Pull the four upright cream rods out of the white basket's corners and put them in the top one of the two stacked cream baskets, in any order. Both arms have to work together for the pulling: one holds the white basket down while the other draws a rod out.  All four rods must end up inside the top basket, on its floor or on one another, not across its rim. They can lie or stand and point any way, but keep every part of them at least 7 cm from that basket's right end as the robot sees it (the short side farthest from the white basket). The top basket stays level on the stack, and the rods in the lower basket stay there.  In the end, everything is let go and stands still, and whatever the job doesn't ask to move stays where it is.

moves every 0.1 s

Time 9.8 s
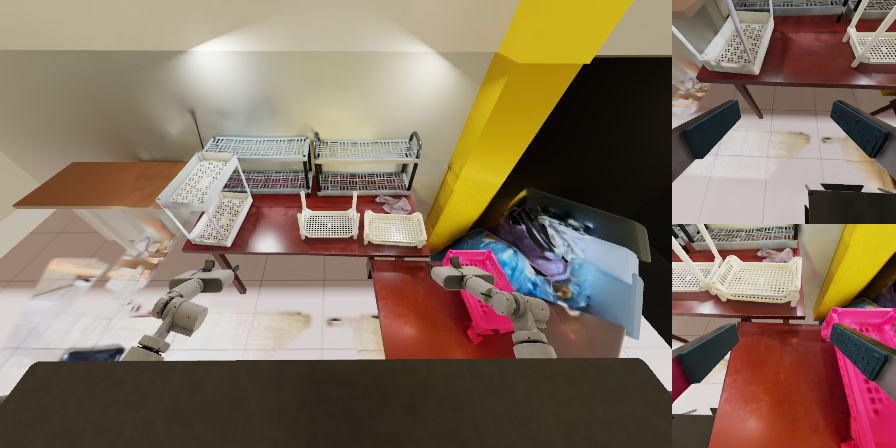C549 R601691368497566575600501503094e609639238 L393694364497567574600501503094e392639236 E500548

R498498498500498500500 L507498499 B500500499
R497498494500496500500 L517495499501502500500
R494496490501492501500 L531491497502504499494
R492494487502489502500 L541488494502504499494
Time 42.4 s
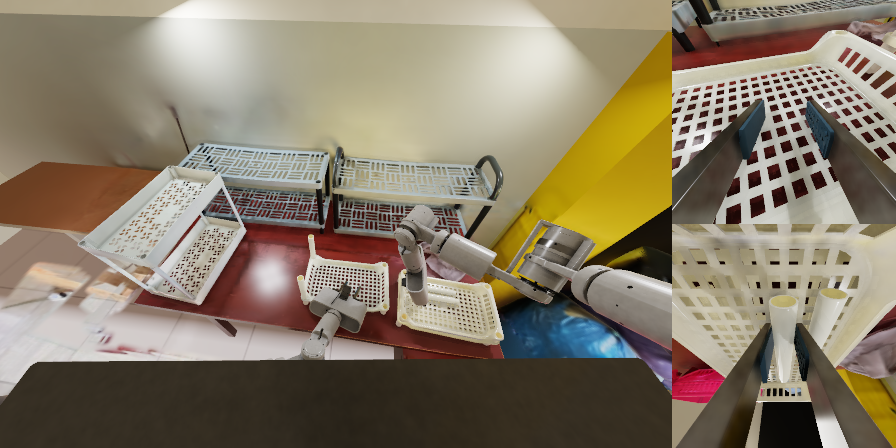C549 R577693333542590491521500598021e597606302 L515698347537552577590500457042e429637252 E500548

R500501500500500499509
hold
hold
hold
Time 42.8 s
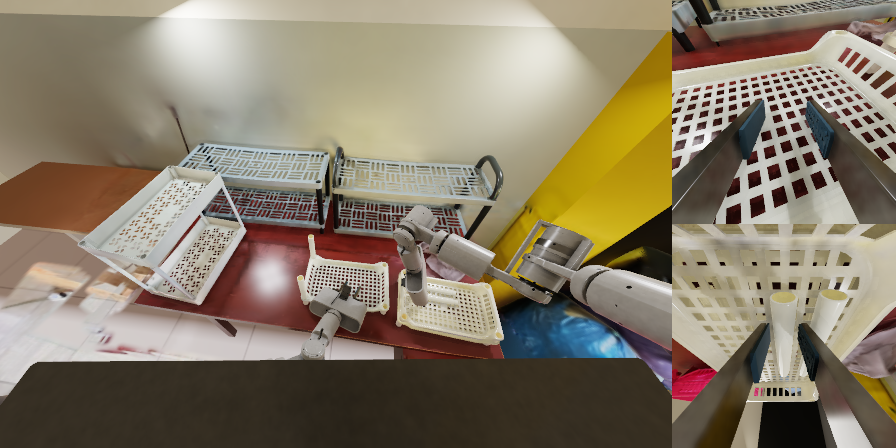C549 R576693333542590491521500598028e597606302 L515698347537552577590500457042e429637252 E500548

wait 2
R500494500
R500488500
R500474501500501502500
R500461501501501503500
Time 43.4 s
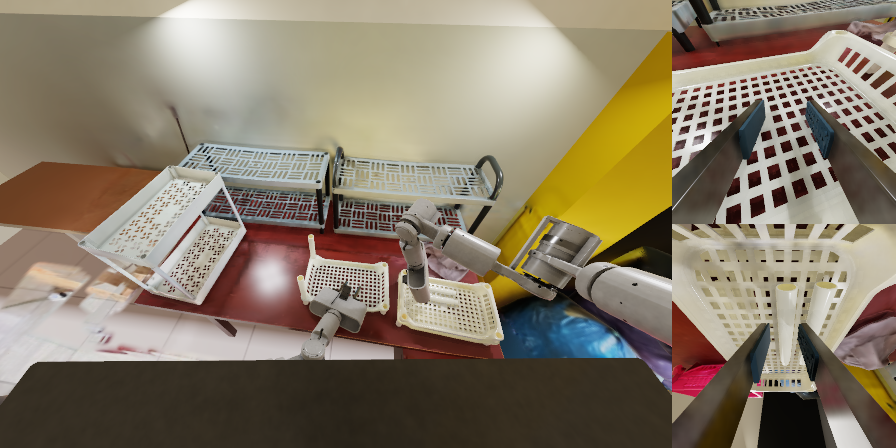C549 R576684333540591491521500598028e600603304 L515698347537552577590500457042e429637252 E500548

R499452502502501505500
R498447502503501508500
R483455508505502513500
R467464514507503518500
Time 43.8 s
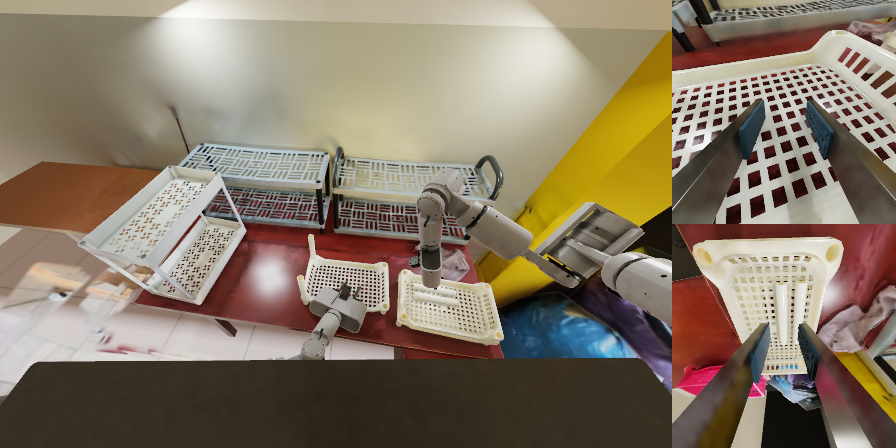C549 R570664335525597496524498597028e608598307 L515698347537552577590500457042e429637252 E500548

R455480517508504520508
R449494519508504521508
R447499519507504521508
R447499520508504521505e493520490
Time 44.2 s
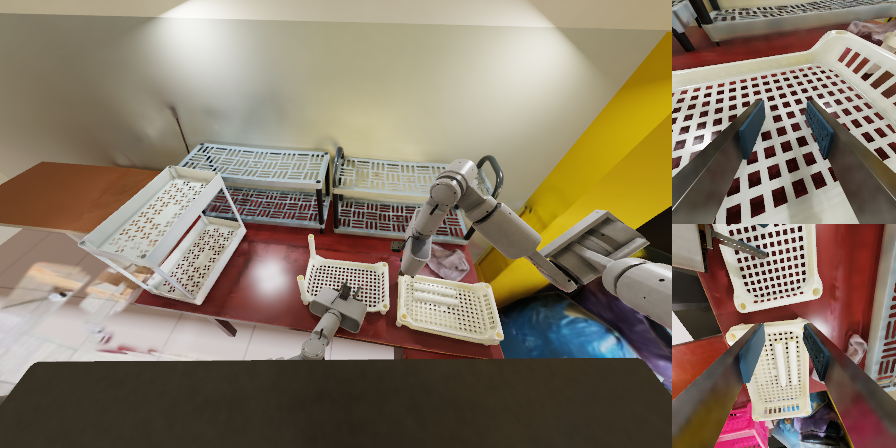C549 R545660345489599509532495595040e608602304 L515698347537552577590500457042e429637252 E500548

R447500520508503521507e493523487
R447500519507503521505
R447499519508504521507
R446500519508504521506
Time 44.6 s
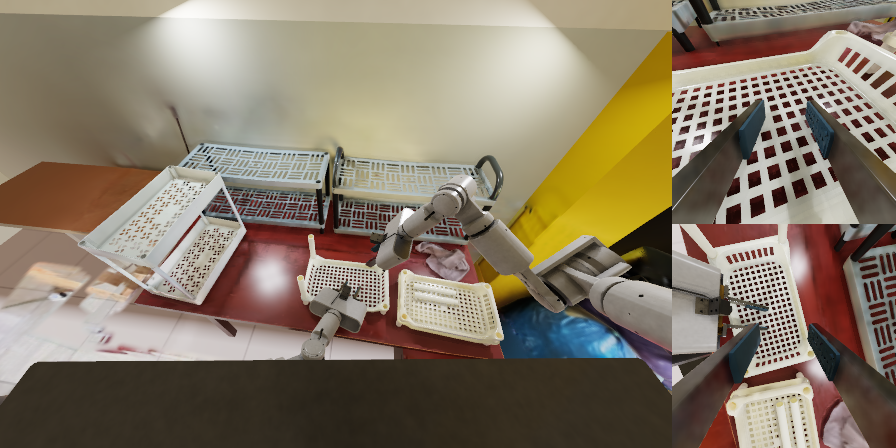C549 R524659353462590521538494592049e606611298 L515698347537552577590500457042e429637252 E500548

R447500519507504521507
R447499519507504521505
R447500519508504521507
R447501519508504521505
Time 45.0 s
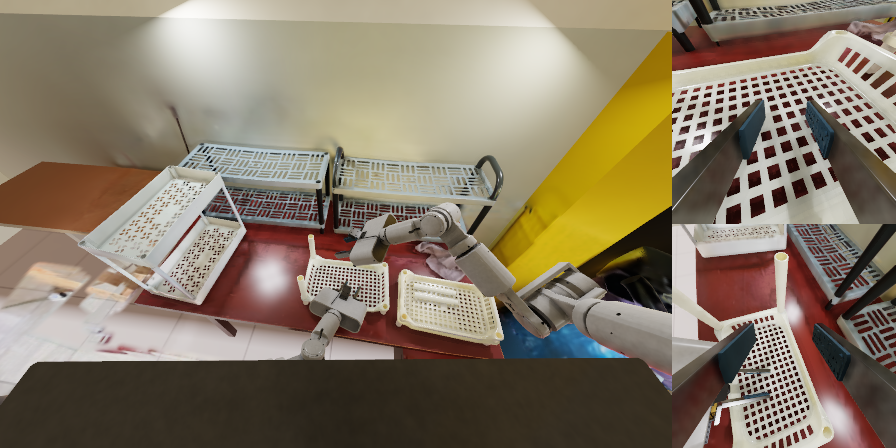C549 R501658362437570534544496590059e599620290 L515698347537552577590500457042e429637252 E500548

R454507518507503519500
R461512517506503518500
R474510511503503513500e478512483
R485507506501502507500e484507489
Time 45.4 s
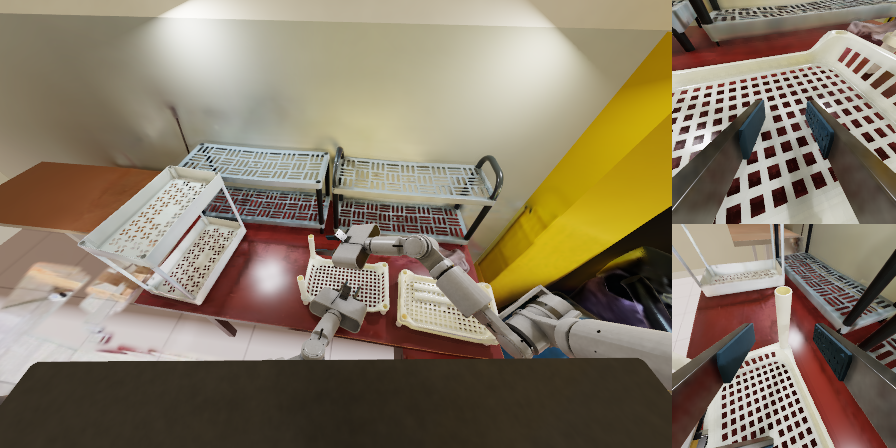C549 R486662368425552541548500588060e591627282 L515698347537552577590500457042e429637252 E500548

R493504502501501503500
R498501500
hold
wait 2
R495504503500500500495
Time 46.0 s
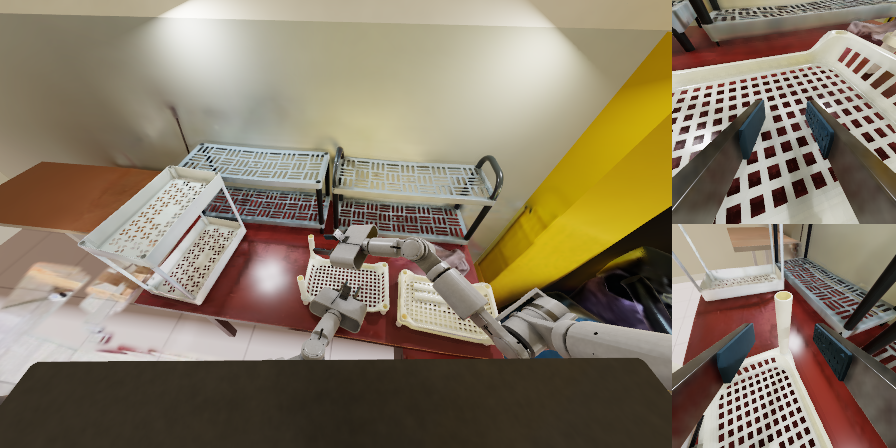C549 R485663369424550542548500588059e588627281 L515698347537552577590500457042e429637252 E500548

R489507506500500500495
R483509508499500501487
R480510511500500501488
R482508510500501500488
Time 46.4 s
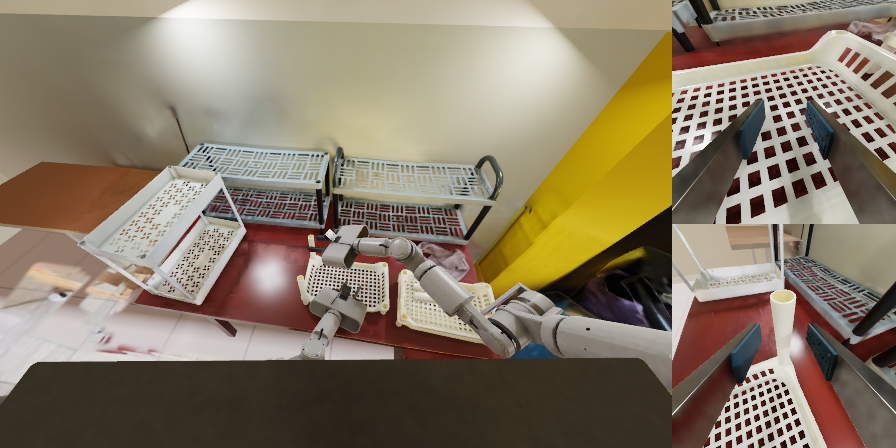C549 R478667373424550542549500587044e581624284 L515698347536552577590500457042e429637252 E500548

R485507507499501500492
R492503503500500500460
R498499501500500501461
R500500500500500500472
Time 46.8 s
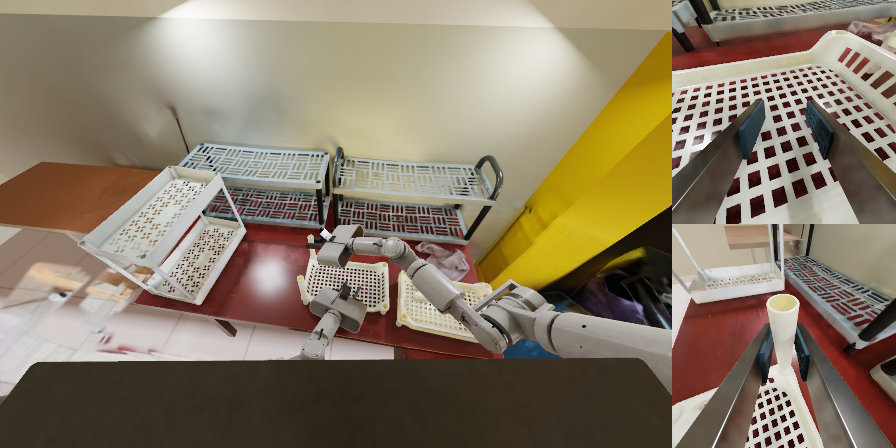C549 R475668374424550542549500587019e577622285 L515698347537552577590500457042e429637252 E500548

R500500500500500500482
R500500500500500500482
R500500500500500500482
R500497500
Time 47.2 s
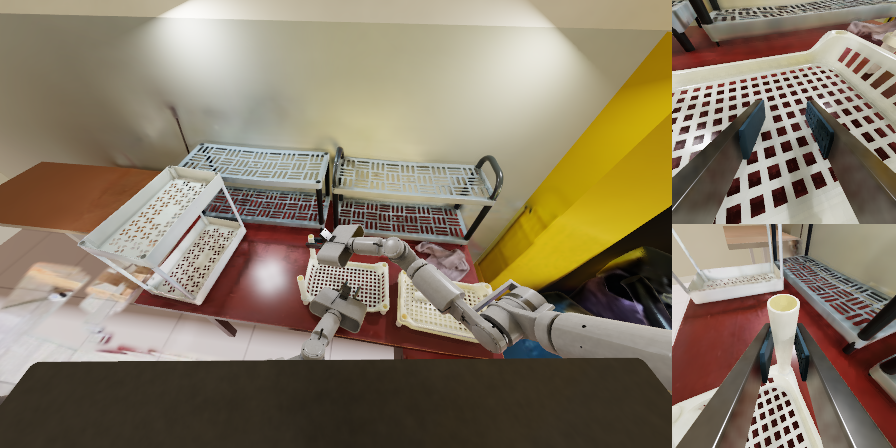C549 R475668374425550542549500587019e577622285 L515698347537552577590500457042e429637252 E500548

R500493500
R500489500
R500487501
R500478501
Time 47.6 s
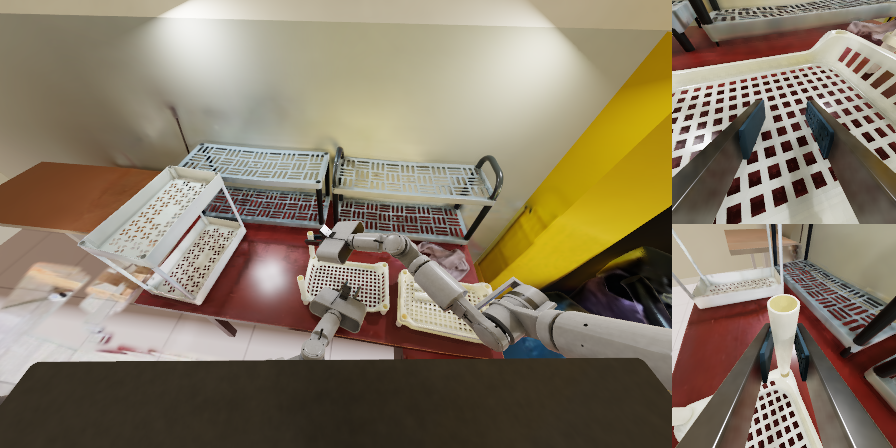C549 R475662374424550542549501587019e578621286 L515698347537552577590500457042e429637252 E500548

R500470500
R501477501
R501485501
R501493500
